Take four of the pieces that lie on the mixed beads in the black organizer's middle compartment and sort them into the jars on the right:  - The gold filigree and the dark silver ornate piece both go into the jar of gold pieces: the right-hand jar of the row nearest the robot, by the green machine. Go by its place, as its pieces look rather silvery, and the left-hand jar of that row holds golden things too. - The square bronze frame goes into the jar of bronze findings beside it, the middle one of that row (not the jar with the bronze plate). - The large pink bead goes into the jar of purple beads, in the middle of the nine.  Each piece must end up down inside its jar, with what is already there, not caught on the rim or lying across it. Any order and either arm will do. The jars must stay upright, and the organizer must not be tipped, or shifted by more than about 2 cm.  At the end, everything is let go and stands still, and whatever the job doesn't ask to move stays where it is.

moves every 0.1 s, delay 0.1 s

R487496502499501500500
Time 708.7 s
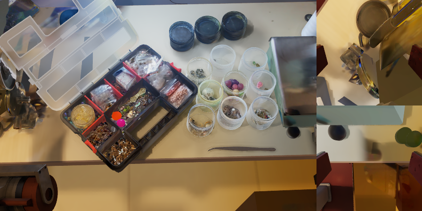C565 R605724331500596527600499504084e622709260 L394719346500600499424501566085e420693288

R476491504 L501502498
R461485507499501501500 L501502498
R451482508497502501500 L500502499
R444482511497503501500
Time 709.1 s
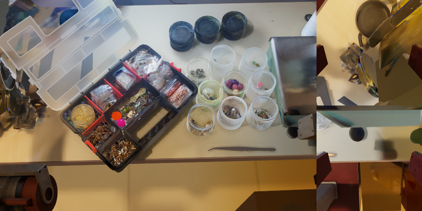C565 R590719332501597523600499501084e612708269 L394719346500600499424501566085e420693288

R441484513498503501500
R440489514498502501500e457487530
R440492516497502501500e458486525
R441494517497502501460
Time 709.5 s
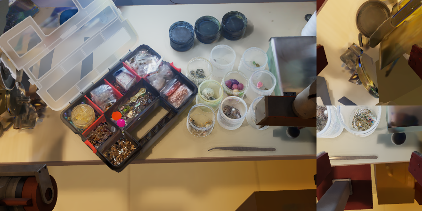C565 R565715336501599517600500496084e593703282 L394720346500600499424501566085e420693288

R440496517497502501460
R440496518497502501460
R441496518498503502460
R440496517498503502469
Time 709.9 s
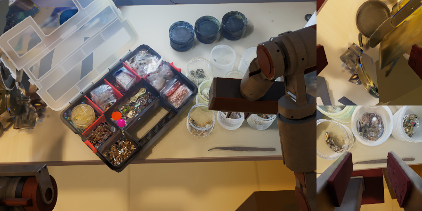C565 R540714342500599511600501491019e574695288 L394720346500600499424501566085e420693288

R440496517497502501486
R440496517497502501500e468471518
R440496517497502501500e472468519
R441495518497502501500
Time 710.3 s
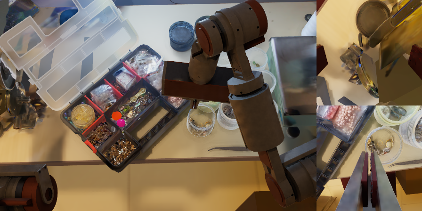C565 R514713348500600505599501487001e558683294 L394720346500600499424501566085e420693288

R440495518498502502500
R444498516498502502500
R448501515497502502500e495452534
R466512512
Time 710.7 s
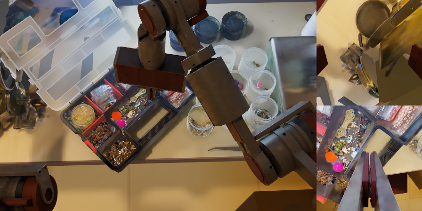C565 R490714353498600500598502483001e549669301 L394720346500600499424501566085e420693288

R483522509
R493520504
R498511503
R499505502
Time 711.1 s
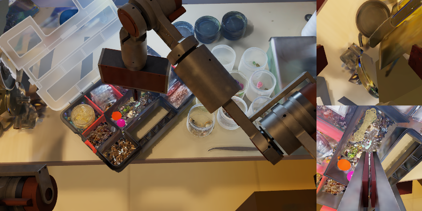C565 R486721355498600500598502482001e550663306 L394720346500600499424501566085e420693288

R499501501
R498499501
R498499501
R499499502
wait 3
R500506502
R500513503
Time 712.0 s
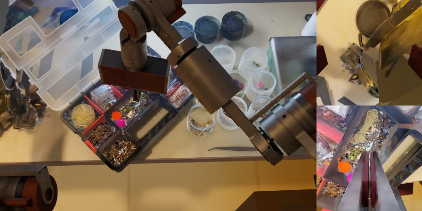C565 R486722356497600500598503483001e550663306 L394720346500600499424501566085e420693288

R501515503500501499500
R501514503
R501513503
R500513501
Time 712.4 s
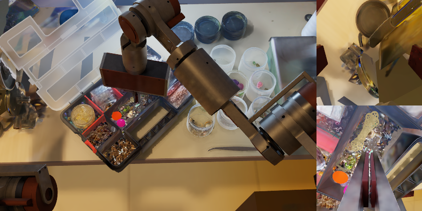C565 R486728357499600501598502482001e550664306 L394720346500600499424501566085e420693288

R500513500
R500513500
R500509500
R500506500
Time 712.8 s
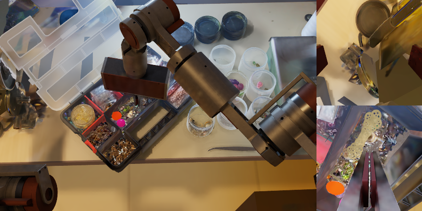C565 R486733357498600501598502482001e550664306 L394720346500600499424501566085e420693288

R500503500
R500500500
R500500500
R501497500500500500505
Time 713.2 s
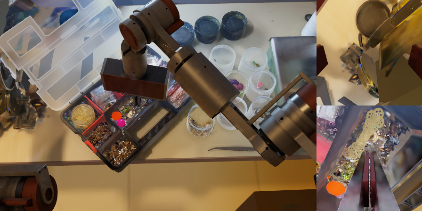C565 R486733357498600501598502482001e550664306 L394720346500600499424501566085e420693288

R500496500500500500505
R500498500
hold
hold
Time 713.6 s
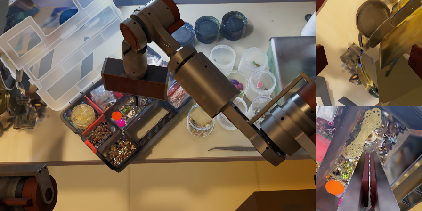C565 R486733357498600501598502482001e551664306 L394720346500600499424501566085e420693288

R500501501
R500503500
R501502501499485499500
R503501502499471499500
R504500503500468499500e500500500
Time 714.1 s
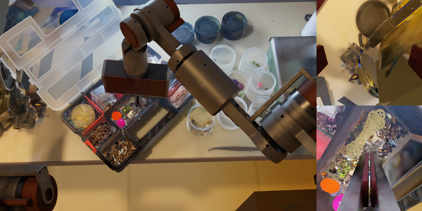C565 R487733357499600500600501504001e551663307 L394720346500600499424501566085e420693288

R504500502501468499500e499503497
R503500501501468499500
R503500502500468500500
R502496502499482500500
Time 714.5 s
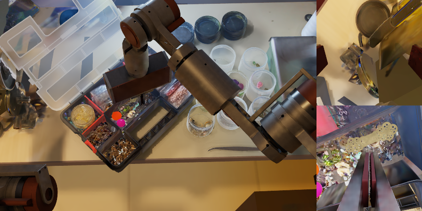C565 R488733358500600500585500553001e551663307 L394720346500600499424501566085e420693288

R501492501500497500500
R498491499500500500540
R497493497500499500540
R498499498500499500524
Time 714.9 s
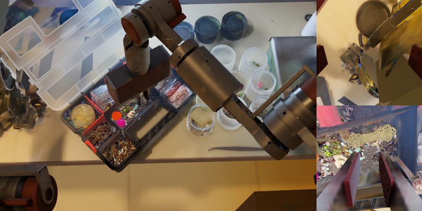C565 R488730358500600500583500555041e551662308 L394720346500600499424501566085e420693288

R499505499e495503495
R500504500e496503495
hold
hold
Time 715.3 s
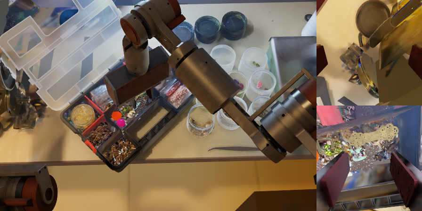C565 R488731358500600500583500555043e551663307 L394720346500600499424501566085e420693288

hold
R497501498500507500500
R495502495501513501500
R497505497501507500500
R499510498
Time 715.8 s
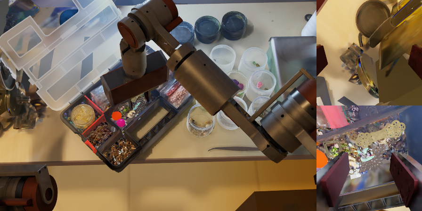C565 R487732356500600500589500546043e551663307 L394720346500600499424501566085e420693288

R501508501
R500505500
R500503500
hold
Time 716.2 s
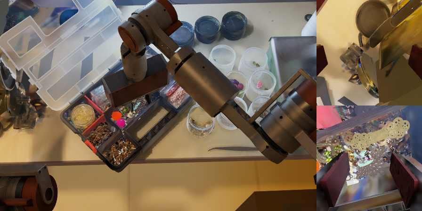C565 R487735356500600500589500546043e551664307 L394720346500600499424501566085e420693288

hold
hold
R500500500500500500472
R500500500500500500472
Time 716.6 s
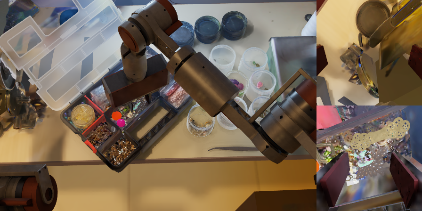C565 R487735356500600500589500546029e551664307 L394720346500600499424501566085e420693288

R500500500500500500488
R500500500500500500488
R500500500500500500488
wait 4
R500490500
R500481500
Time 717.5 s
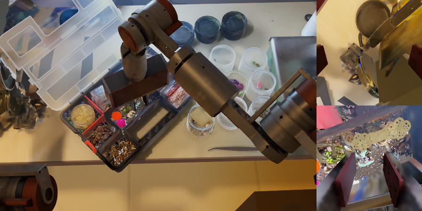C565 R487734356500600500589500546029e551663307 L394720346500600499424501566085e420693288

R501468501
R503459501
R525468499
R546481496
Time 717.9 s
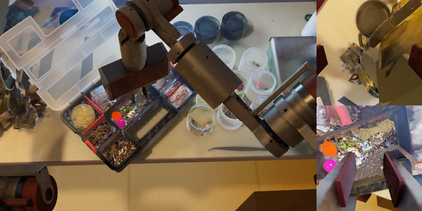C565 R490719356499600501588500547029e556663309 L394720346500600499424501566085e420693288

R559494496
R561500496
R562502495e543531493
R562502495e540529490
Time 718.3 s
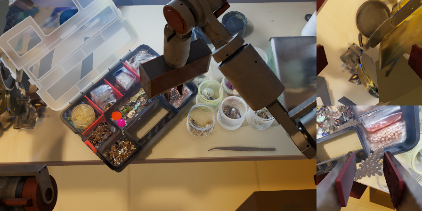C565 R515717355500600501588500547029e575674311 L394720346500600499424501566085e420693288

R561502495
R562501495
R562501495
R562502495
